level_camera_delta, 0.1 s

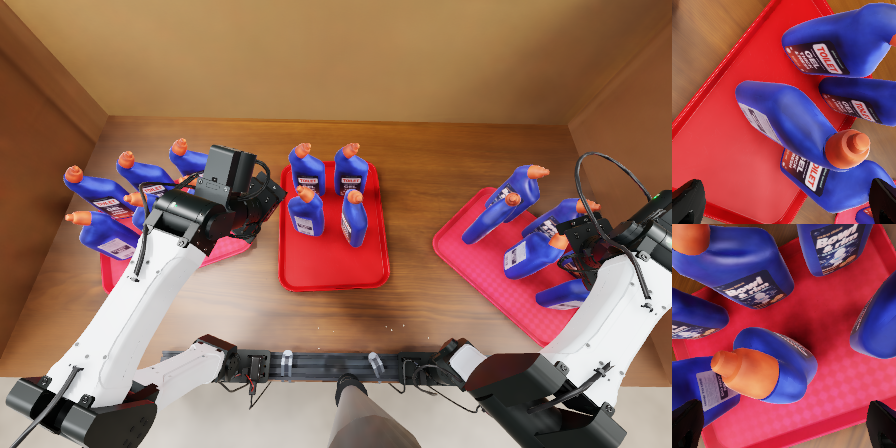R 488 560 205, 37 87 34, 33 22 -92, 80. L -135 558 299, 21 83 52, 60 -53 60, 80. Camera 811, 1 91 42, 100 -1 0

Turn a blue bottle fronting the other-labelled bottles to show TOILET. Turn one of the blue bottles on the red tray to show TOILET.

R541492489495518511499 L521494520487485493497
